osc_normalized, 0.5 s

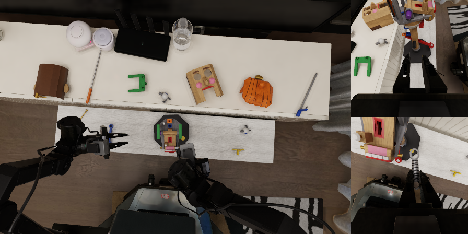R 288 -85 119, 44 14 -89, 28 -96 -1, 10. L 332 137 113, 20 -89 -42, -98 -14 -16, 22. Camera 384 -34 870, 5 1 -100, 8 -100 -1

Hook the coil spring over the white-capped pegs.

[0.227, 0.256, 0.252, 0.006, -0.009, 0.107, 1.00, -0.014, 0.185, 0.100, -0.257, 0.156, 0.008, 0.56]
